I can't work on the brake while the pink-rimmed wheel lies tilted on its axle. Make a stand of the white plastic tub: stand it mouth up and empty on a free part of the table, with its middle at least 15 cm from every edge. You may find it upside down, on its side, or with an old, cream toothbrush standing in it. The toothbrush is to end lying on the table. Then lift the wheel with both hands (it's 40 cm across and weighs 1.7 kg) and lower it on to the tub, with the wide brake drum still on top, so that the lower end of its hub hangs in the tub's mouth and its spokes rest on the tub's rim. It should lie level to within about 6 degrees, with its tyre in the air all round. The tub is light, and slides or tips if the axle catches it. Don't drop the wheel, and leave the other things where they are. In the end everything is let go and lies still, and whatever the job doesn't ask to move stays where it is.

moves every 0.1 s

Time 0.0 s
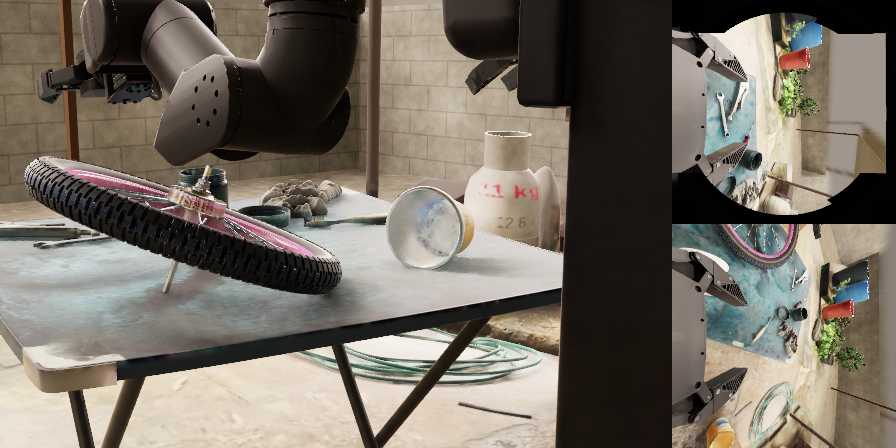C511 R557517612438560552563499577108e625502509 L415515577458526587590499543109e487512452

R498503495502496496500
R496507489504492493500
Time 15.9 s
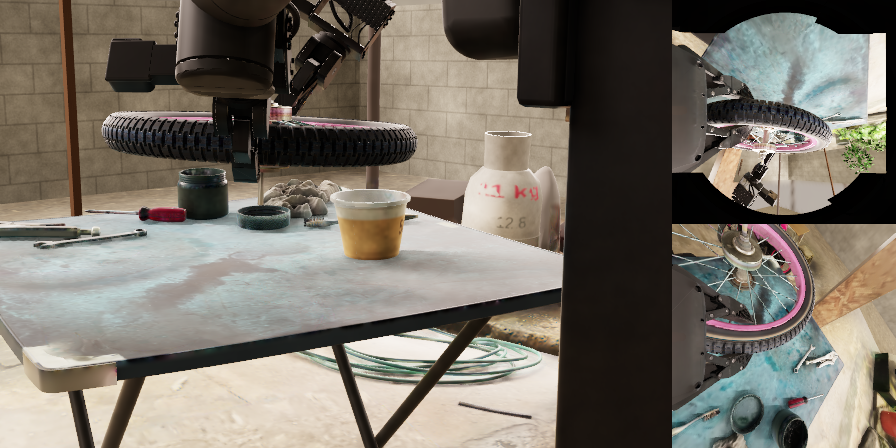C511 R477532592443579478501528596055e584483578 L477528513500553585506415552048e502464384

R542481536502506499490 L528489537503506496490
R543485536501506500490 L529492537502506497490
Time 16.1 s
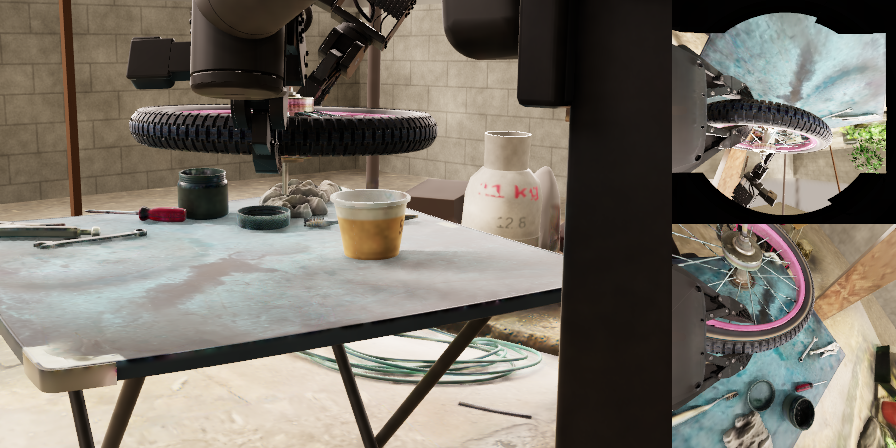C511 R486529599444580481506527596055e590481580 L484527520505552585506414551048e501471386

R545490536501507500490 L529494537502506498490
R545491536501507500490 L528495538502506499490
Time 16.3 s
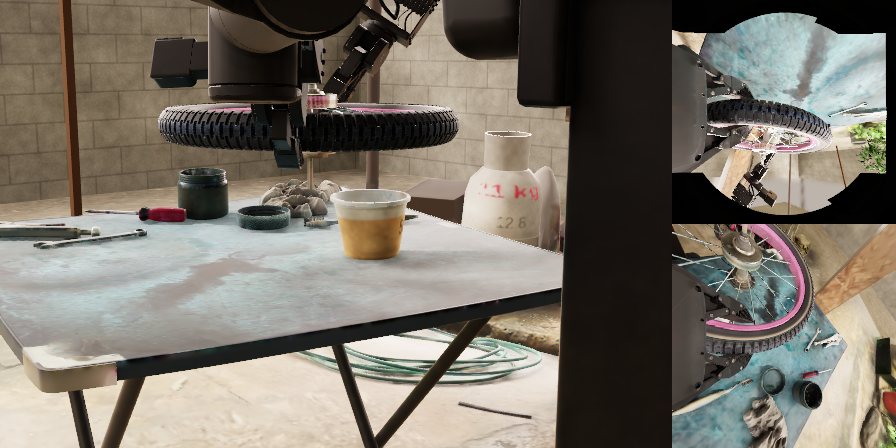C511 R494529604444581483509527596055e596480580 L488526525508552585507414551048e500476389

R545493536501507501490e543481505 L529496538502507499490
R545493536501506501490e543478504 L529496539502507499490
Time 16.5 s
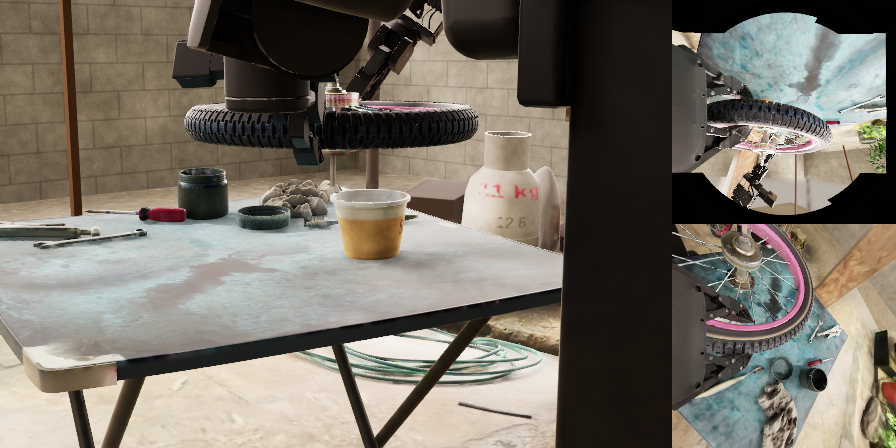C511 R506528612443581487515526595055e607476581 L496526534514551585509414551048e499485396

R542494533500506500490 L527496535502506499490e504534532
R537495529500506500490 L523496532502505500490e506529530
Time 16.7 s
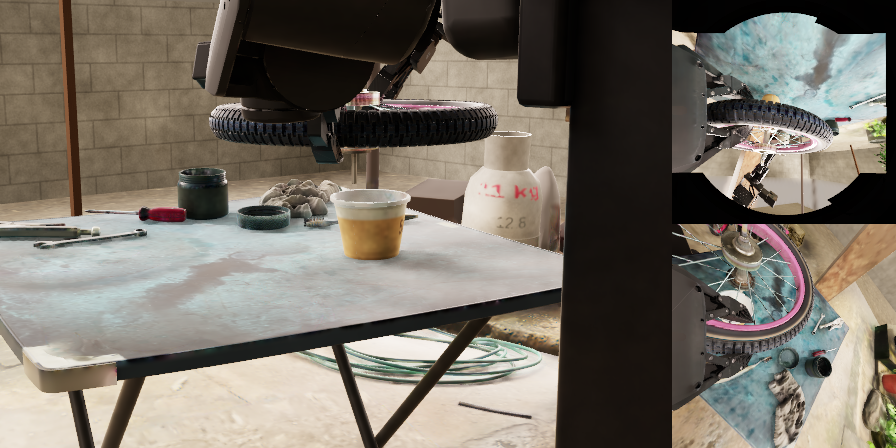C511 R513528617444582488518526595055e612473581 L501527538517551584510414550048e499490401

R527495522500504501490 L517496525502504500490
R521495517500503501490 L513496520501503499490
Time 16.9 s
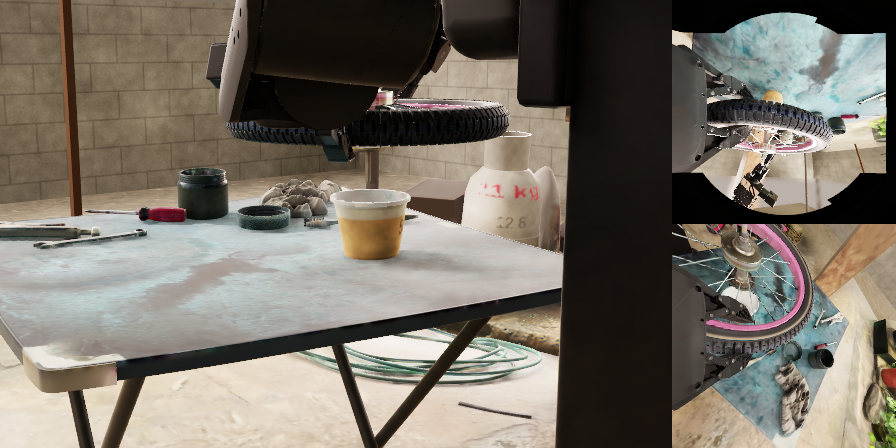C511 R519528621443582490521526594055e616471580 L504527543519551584512414549048e500495405

R510495510 L506496511
R502494505 L501496506
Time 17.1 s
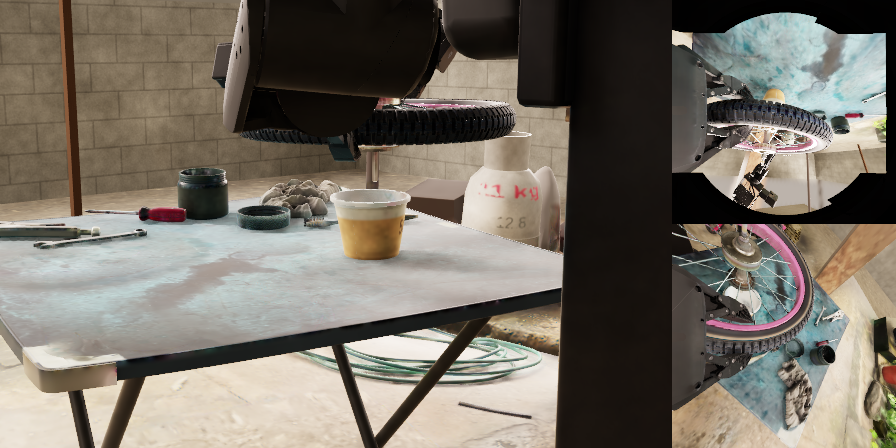C511 R522528623444582491522526594055e618470580 L507527545521551583512414550048e500497408

R497494502 L498496503
R497494502 L498496503
R497494502 L498496502
R497494502 L498496502
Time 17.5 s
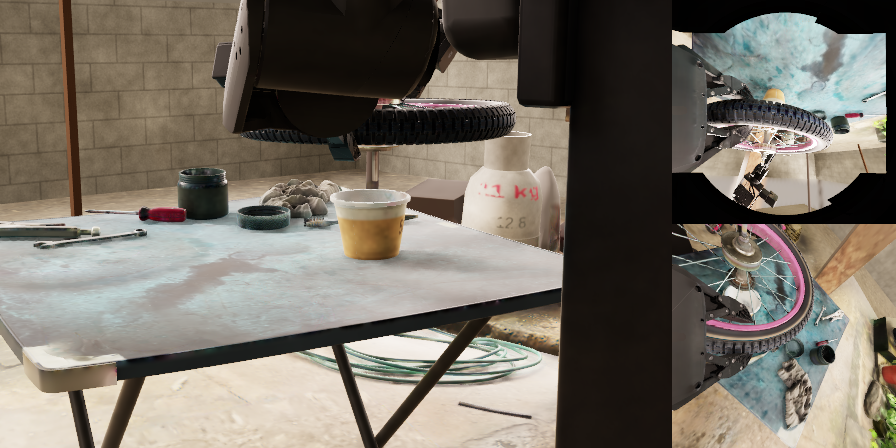C511 R522528623443582491522526594055e618470580 L506526545521551583512414550048e500497408

R497495501 L499496502
R498496501 L499497502
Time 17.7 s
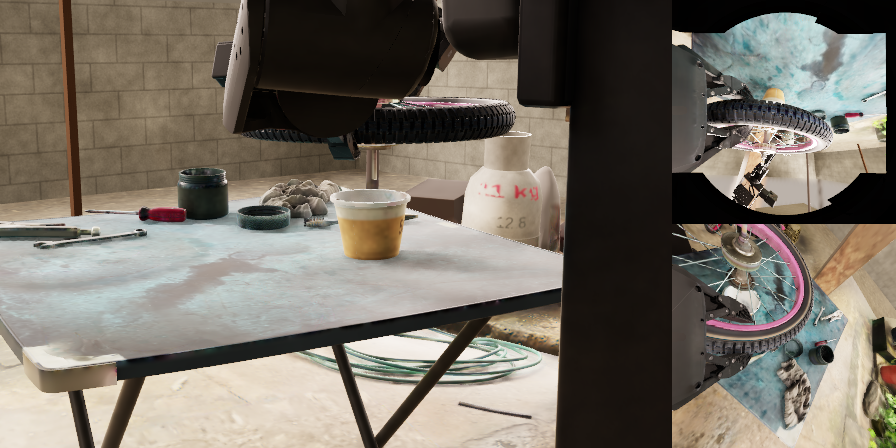C511 R522527624443582491522526594055e618470580 L506526546521551584512414549048e500497408

R499498500 L499498501
R499499500
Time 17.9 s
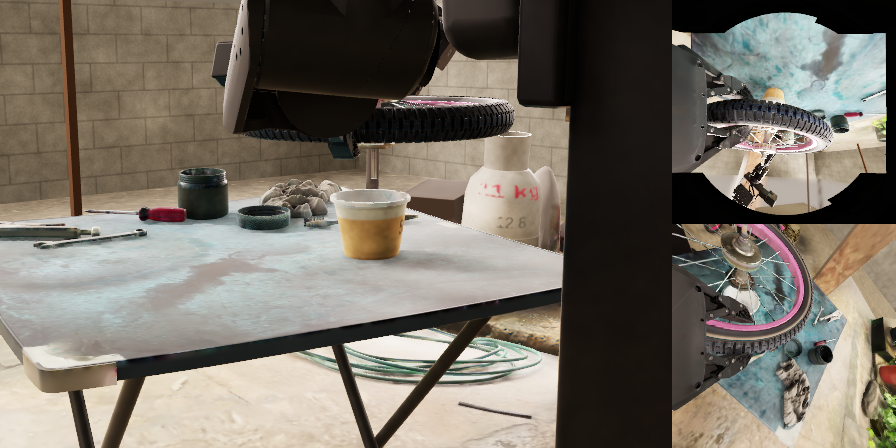C511 R522527624443581491522526594055e618470580 L506526546521551584512414549048e500497408

hold
hold
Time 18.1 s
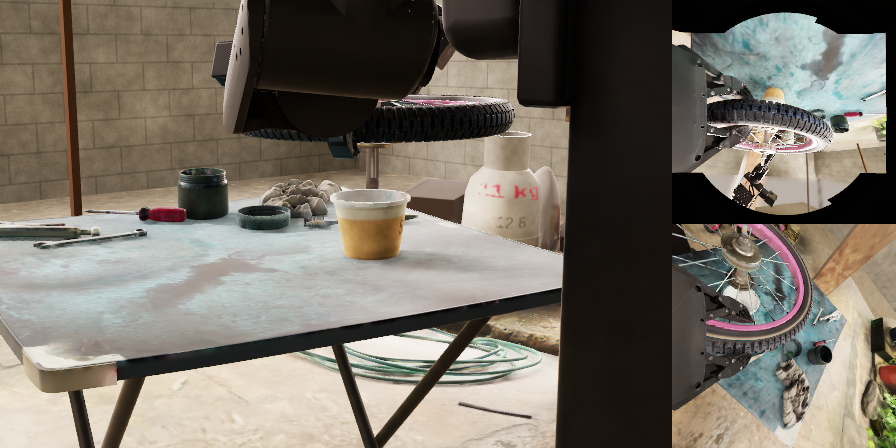C511 R522527624442581491522526594055e618470580 L506526546521550584512414549048e500497408

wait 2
R500508500 L500507501
R501515501 L500514501
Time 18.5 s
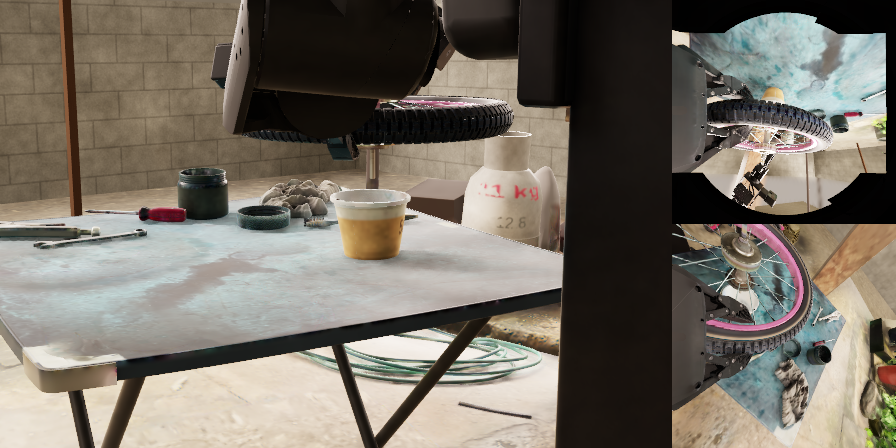C511 R521528624442581491522526594055e618470580 L506527546521550584512413549048e500497408

R502526500 L501524501
R503533500 L501530501
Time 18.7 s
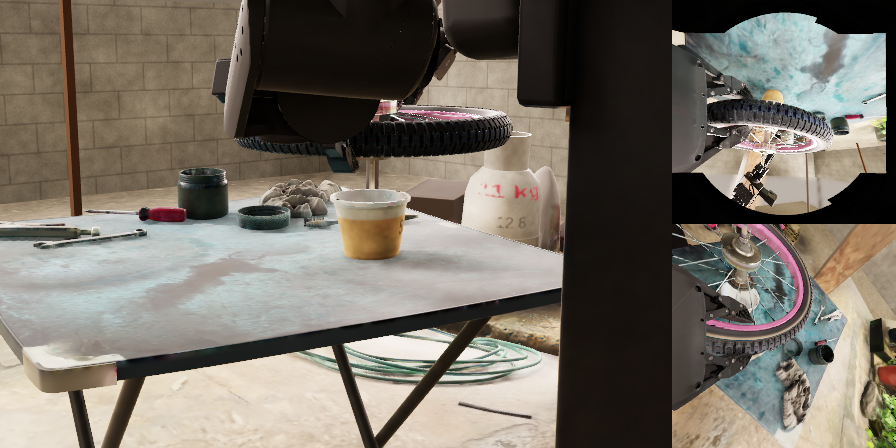C511 R521531624442581491521526594055e618471580 L506530546521550584512413548048e500497408

R503537499 L501535500
R503539499 L501536500
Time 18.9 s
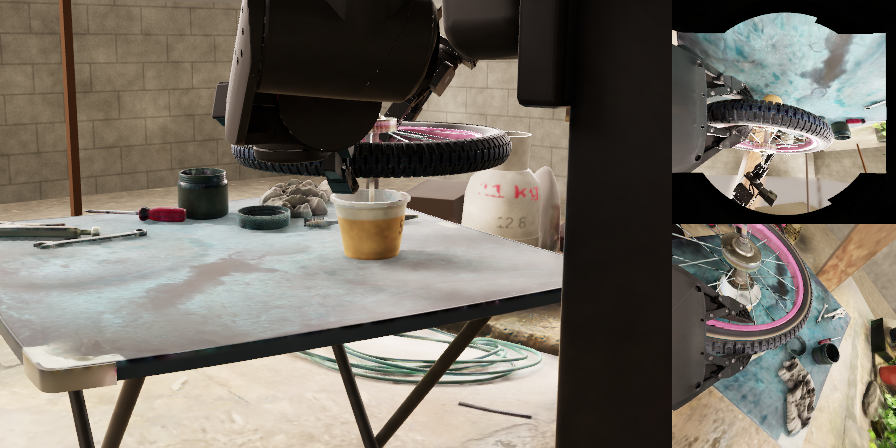C511 R521539625442581491522526594055e618473578 L506539547521550584512413548048e500498409

R503536498 L501533499
R504532498 L501529499
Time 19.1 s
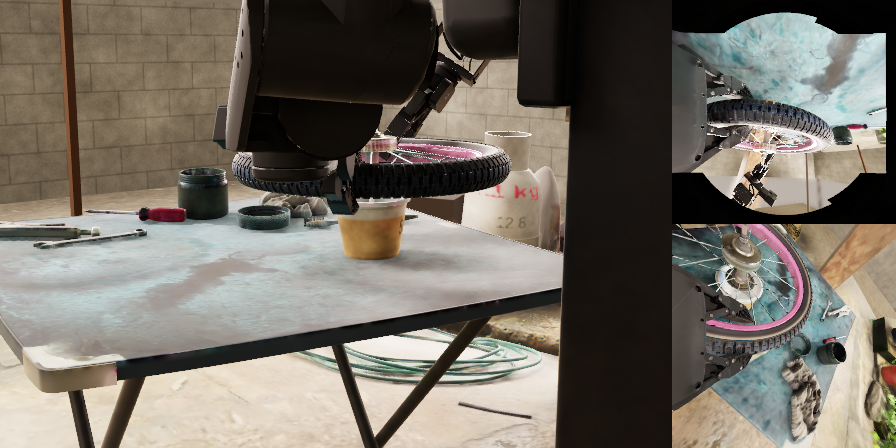C511 R521545625442581491522526594055e617475577 L506545547521550584512413548048e500498410

R503522499 L501520500
R503515499 L501514500
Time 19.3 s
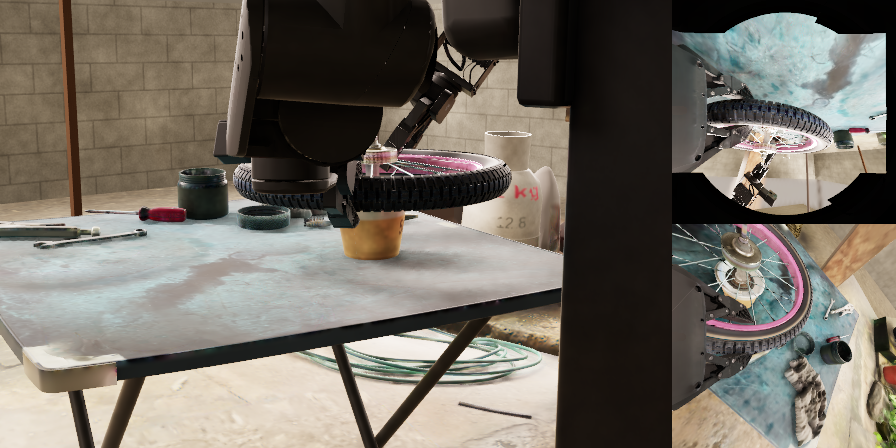C511 R521549625442581491522526594055e617477577 L506548546521550584512413549048e500499410

R502510499 L501508500
R502509499 L501507500
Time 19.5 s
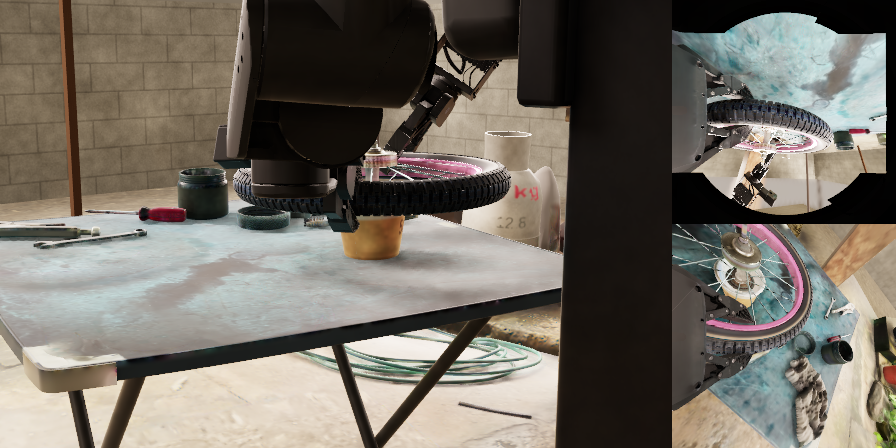C511 R521550625442581491522526594055e617477576 L506549547521550584512413549048e500499411

R502506499 L501505500e495500499
R502505498 L501503499e494499499
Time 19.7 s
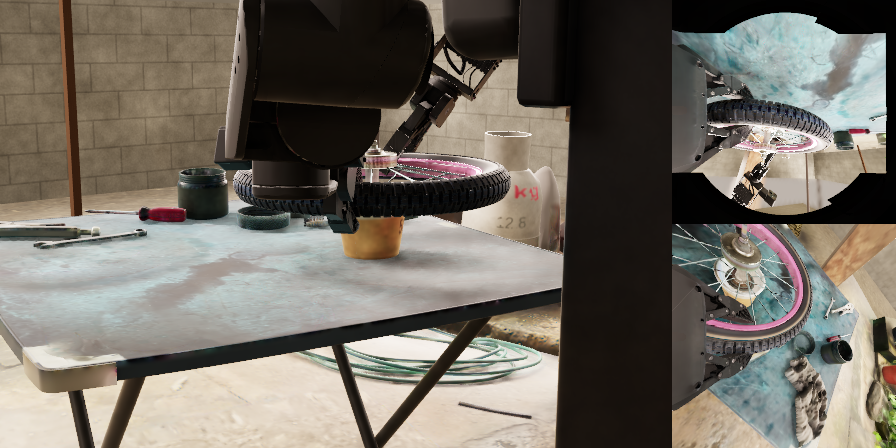C511 R521550625442581491522526594055e617477576 L506549547521550584512413548048e500499411

R502505498 L501503499
R502505498 L501503499
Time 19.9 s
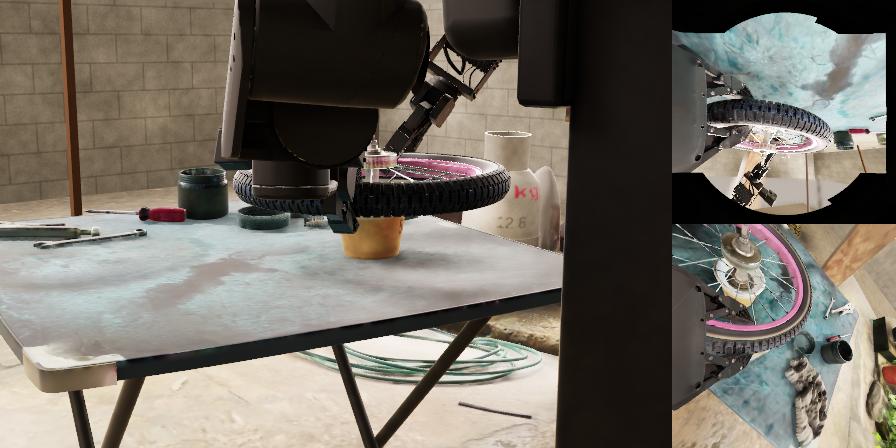C511 R521550625442581491522526594055e617477576 L506550547521550584512413548048e499499411

R502505498 L501503499
R502505498 L501503499
R502504498 L501502499
R502504498 L501502499
R502503498 L501502499
R502503498 L501502499
R502503498500500500534 L501502499500500501540
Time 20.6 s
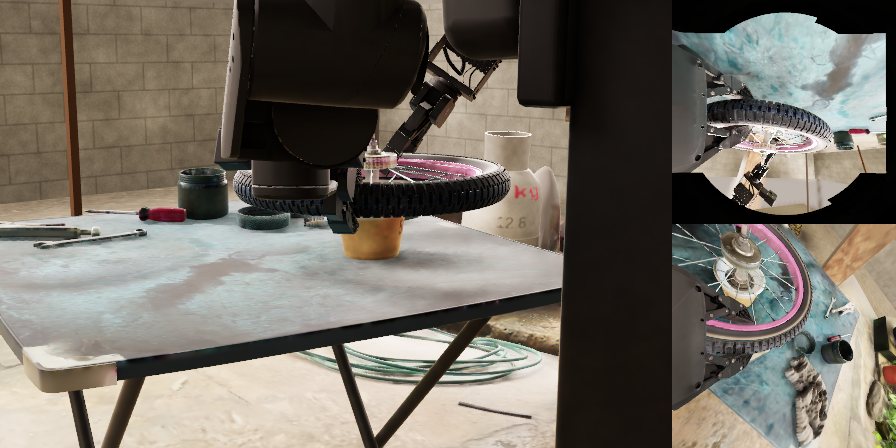C511 R521550625442581491522526594056e617477576 L506550547520550584512413548049e499499411

R501502498500500500534 L501502499500500501540
R502502499500500499531 L501502498499500500537
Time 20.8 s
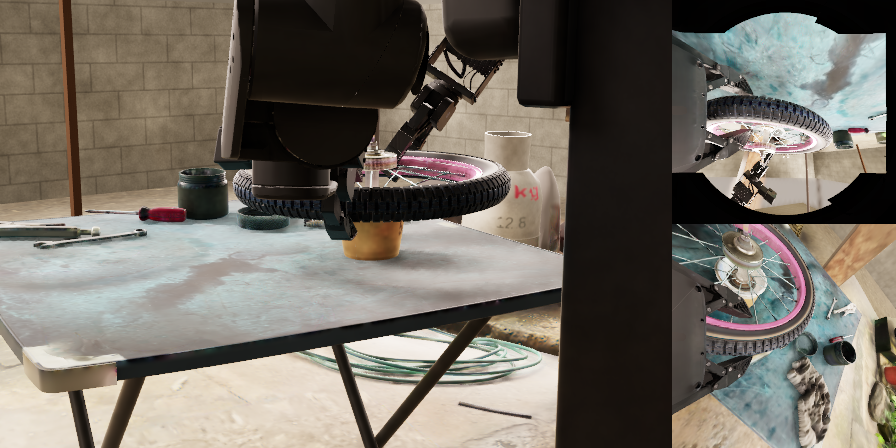C511 R522552623442581490522527594079e617477576 L506550547520550584512413548075e499499411

R500498503501500500514 L501502498499500500519
R499497503 L501502499500500500506
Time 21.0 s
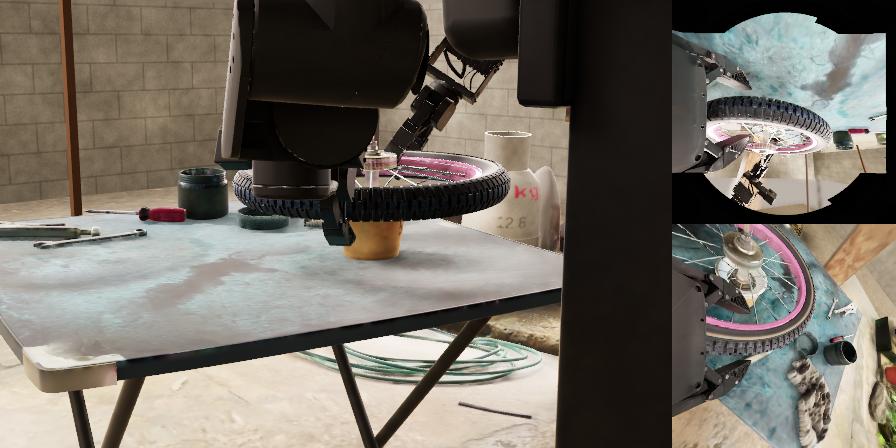C511 R522552624442581491522526594088e617477576 L506550547520550584512413548087e499499411

R500498503
R500499502 L501502499
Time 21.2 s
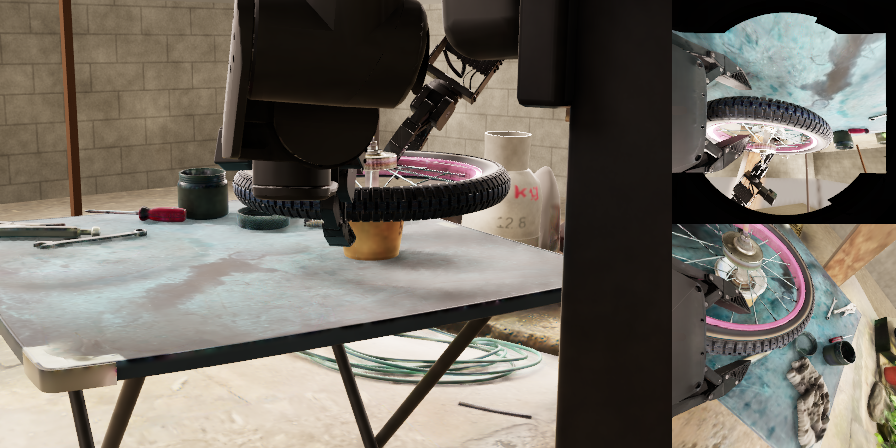C511 R522551624442581491522526594088e617477576 L506550547520550584512413548087e499499411

R501499502
hold
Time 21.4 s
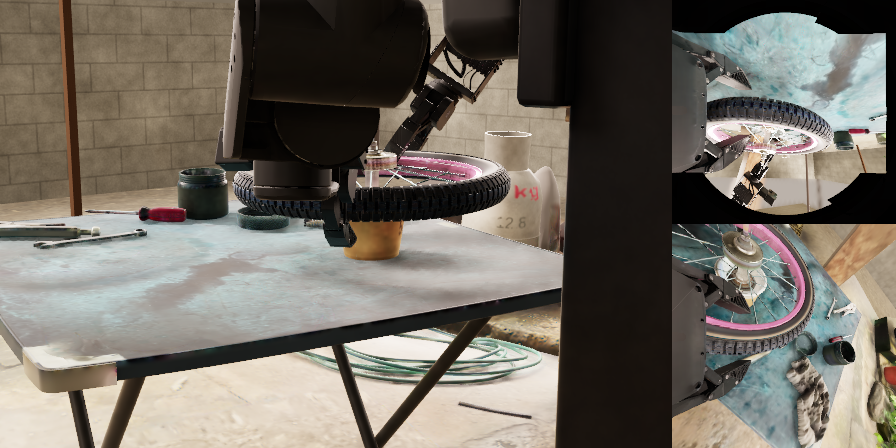C511 R522551624442581491522526594088e617477576 L506550547520550584512413548087e499499410

R505493502 L498496494
R509487502 L497493487
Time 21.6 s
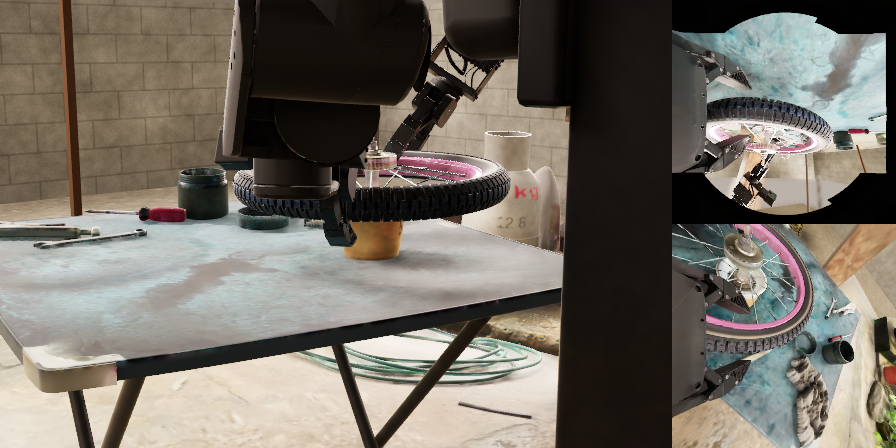C511 R523549625442581491522526594088e618476576 L506549545520550584512413548087e499498409

R515479503 L495487479
R519476502 L494484473
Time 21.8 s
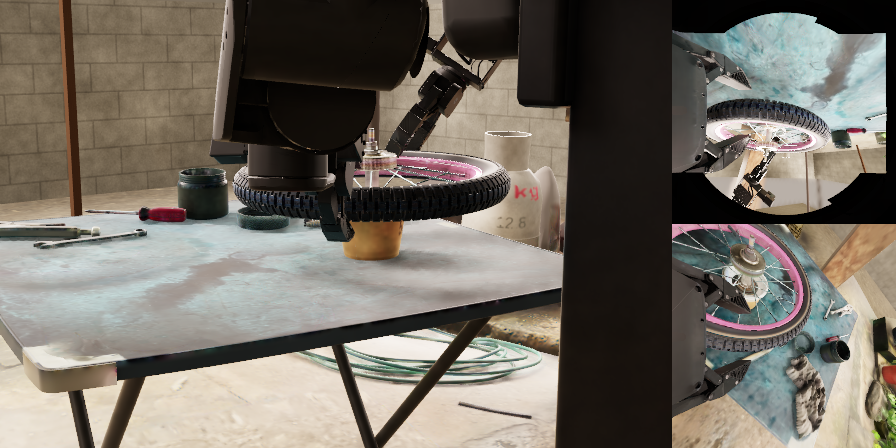C511 R526545625442581491522526594088e621474576 L505546541520550584512413548087e498494405

R522470503 L492480469
R523466503 L492477467
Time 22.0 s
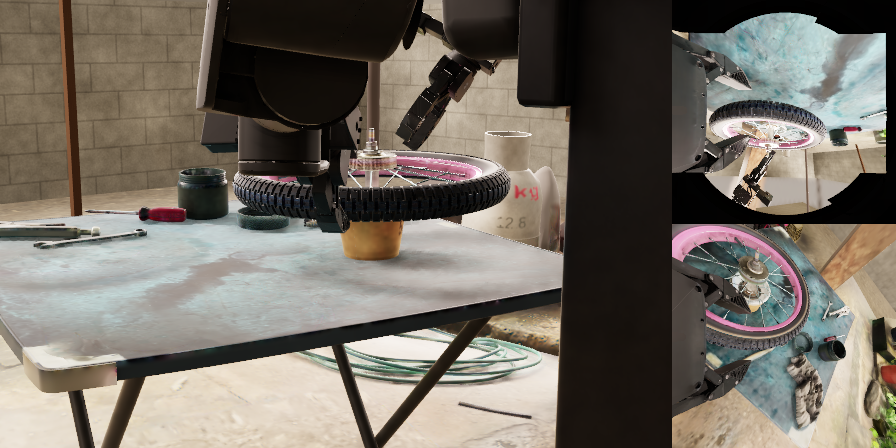C511 R530538626442581491522526594088e625470577 L503542535520550584512413548087e496489399

R521465503 L493475470
R519466503 L494474473
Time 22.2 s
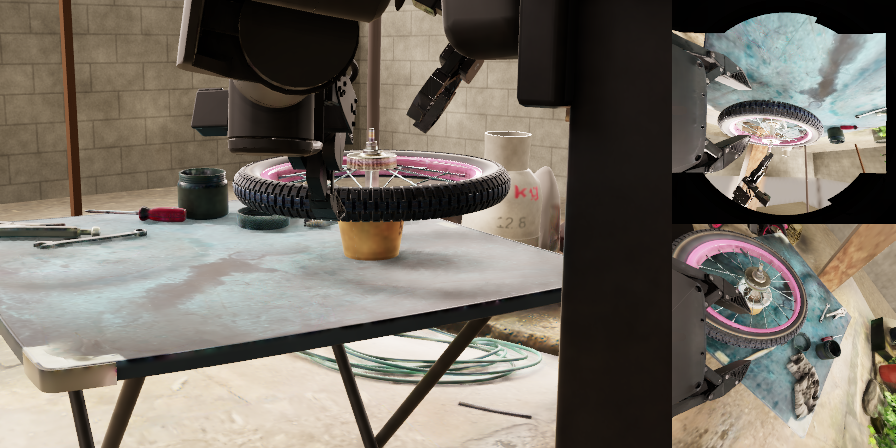C511 R533532626442581491522526594088e628466577 L502538530520550584512413548087e495484395

R514473501 L495478479
R511480502e507492499 L497483484
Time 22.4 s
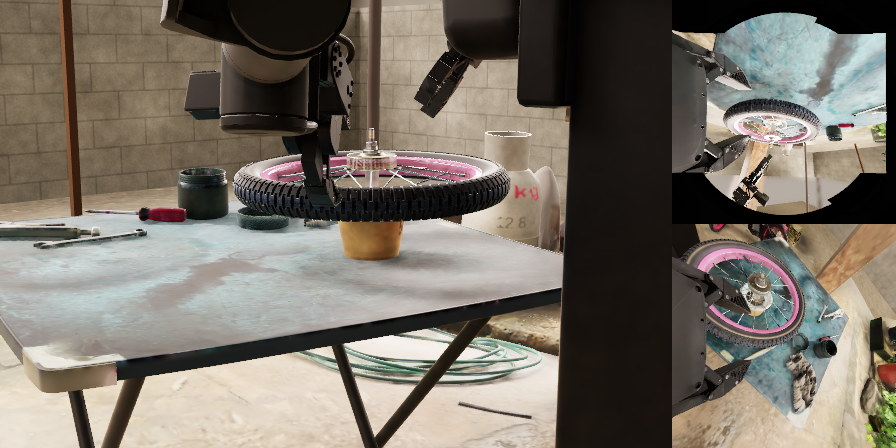C511 R537525627442581492522525594088e630462577 L501533525520550584512413548087e494477390

R506491499e503499499 L498491491
R502498499 L499496497
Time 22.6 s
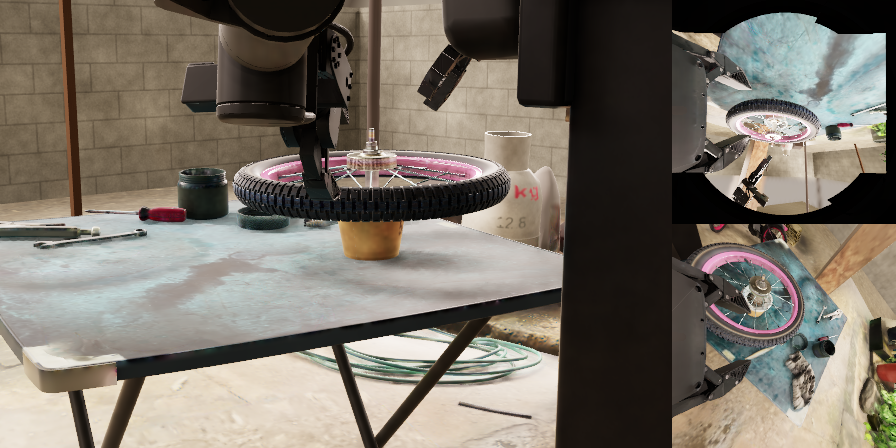C511 R537523627442581492522525594088e631462577 L501532523520550584512413549087e494475389

R501502498
R500502498
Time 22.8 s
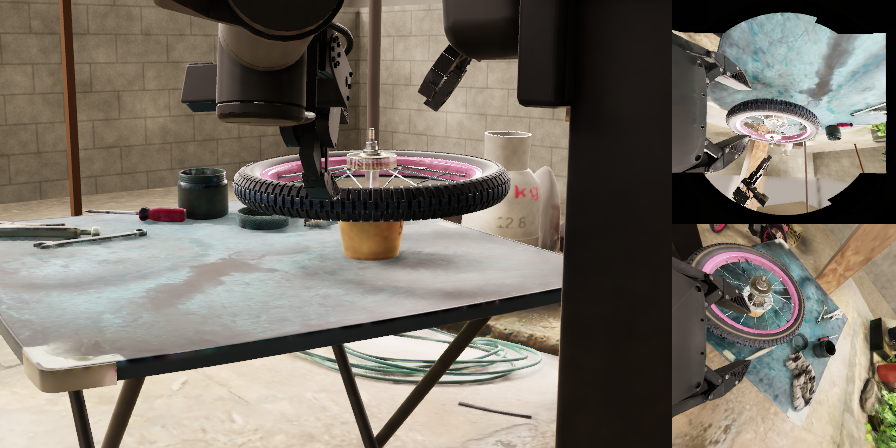C511 R538523627442581492522525594088e631462576 L501532523520550584512413549087e494475389

R500502498
R500502498
R500501498
hold
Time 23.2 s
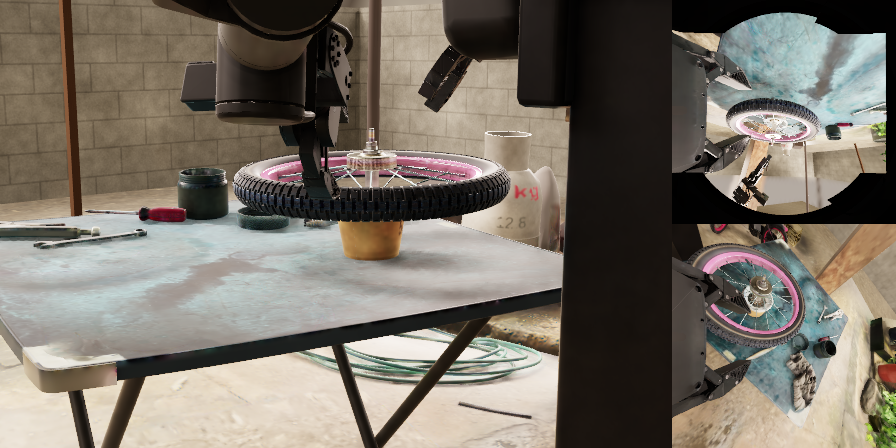C511 R538524627442581491522526594088e631462576 L500531523520550584512413548087e493475389

hold
hold
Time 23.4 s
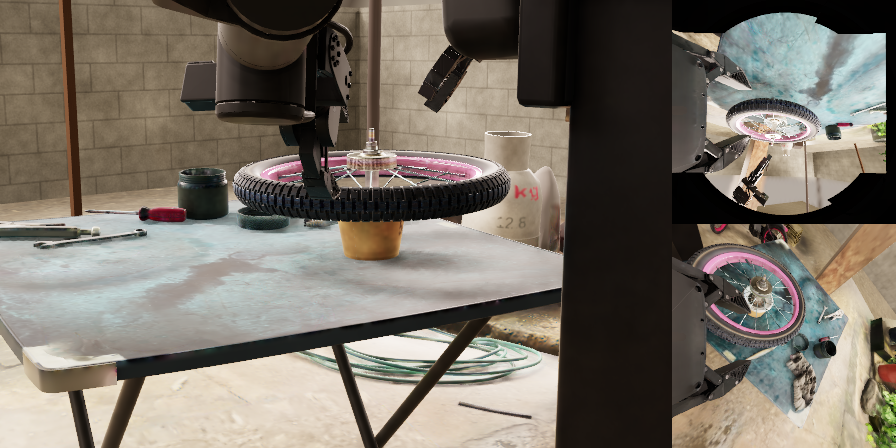C511 R538524627442581491522526594088e631462576 L500531523520550584512413548087e493475389

hold
hold
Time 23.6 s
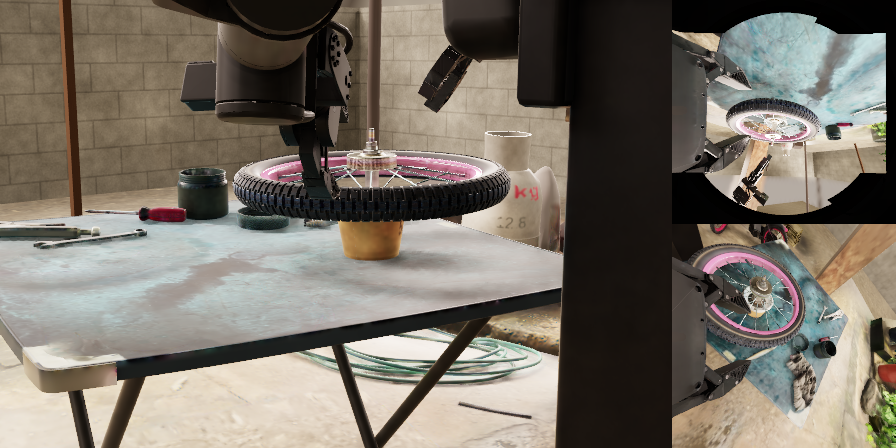C511 R538524627442581491522526594088e631462576 L500531524520550584512413548087e493475389

hold
hold
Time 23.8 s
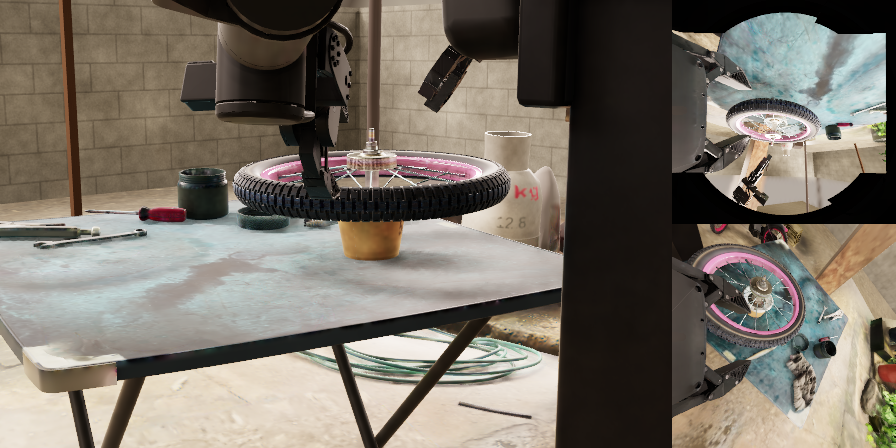C511 R538524627442581491522526594088e631462576 L500531524520550584512413548087e493475389

hold
hold
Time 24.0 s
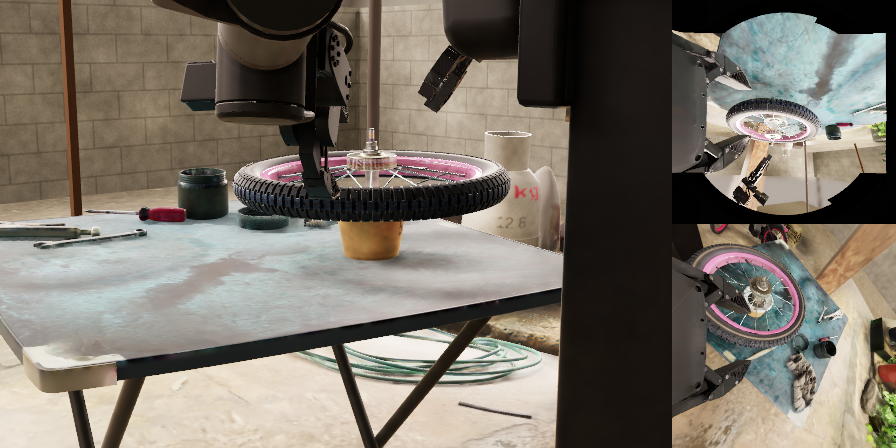C511 R538524627442581491522526594088e631462576 L500531524520550584512413548087e493475389

hold
hold
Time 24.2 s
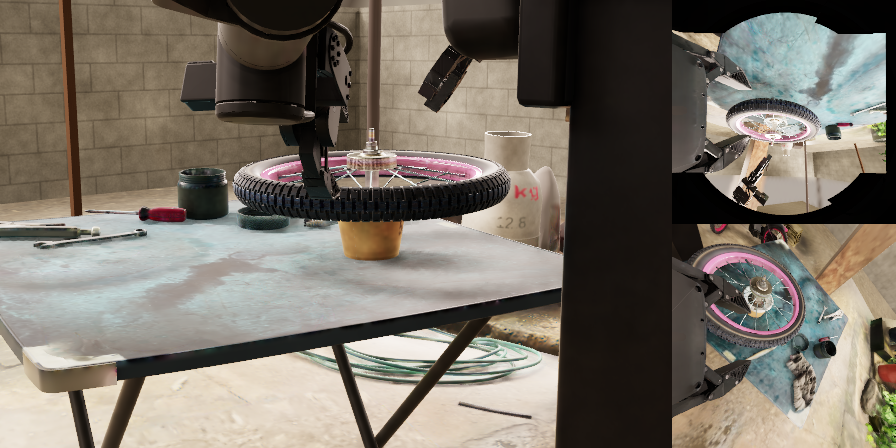C511 R538524627442581491522526594088e631462576 L500531524520550584512413548087e493475389

hold
hold
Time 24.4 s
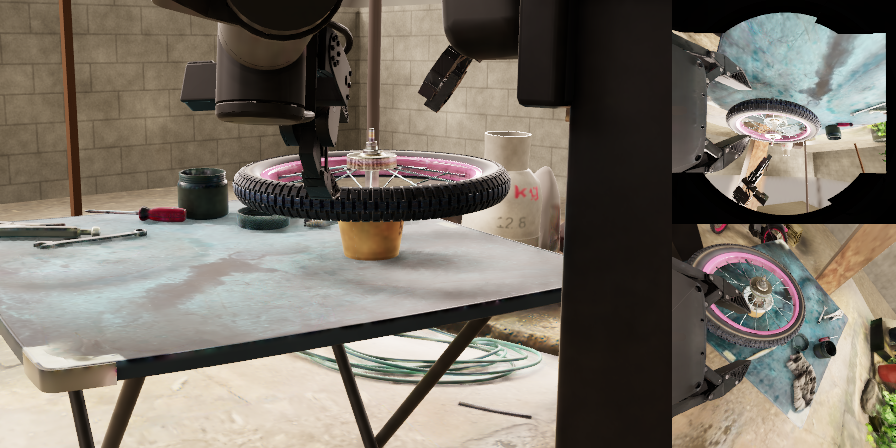C511 R538524627442581491522526594088e631462576 L500531524520550584512413548087e493475389

done
